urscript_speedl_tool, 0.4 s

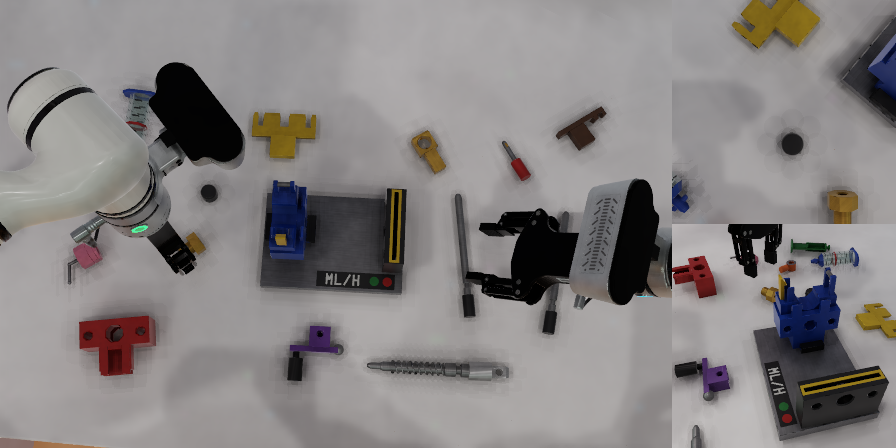R 153 839 185, -65 73 20, 30 0 96, 45. L -170 854 199, 0 100 0, 61 0 -79, 39. Camera 917, 0 97 25, 100 0 0

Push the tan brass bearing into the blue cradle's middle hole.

speedl(in_tool([0.000, 0.000, 0.000, 0.00, 0.00, 0.00]), a=5) # right
rq_move(76) # right
speedl(in_tool([0.055, -0.002, 0.084, -0.02, 0.00, 0.01]), a=5) # left
rq_move(125) # left
